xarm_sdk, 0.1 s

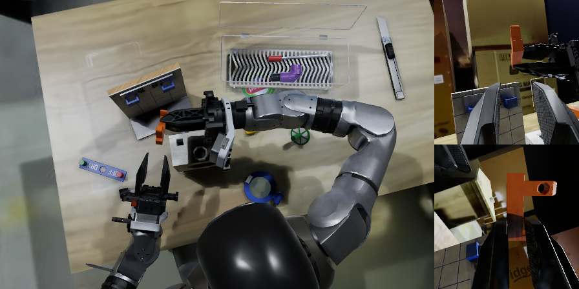R 280 22 226, 34 93 13, 23 -21 95, 12. L 233 69 200, 69 -54 47, -56 -82 -12, 26. Camera 100 19 931, 15 -8 -99, -46 -89 0
right.set_servo_cartesian([279.7, 21.9, 226.1, 82.4, -16.9, 162.2])
right.set_gripper_position(127)
left.set_servo_cartesian([232.9, 69.2, 199.9, -13.8, -61.0, 157.7])
left.set_gripper_position(269)

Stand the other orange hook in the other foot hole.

right.set_servo_cartesian([274.4, 26.6, 229.5, 80.5, -15.3, 162.3])
right.set_gripper_position(0)
left.set_servo_cartesian([231.7, 67.0, 204.6, -12.3, -59.9, 156.6])
left.set_gripper_position(258)
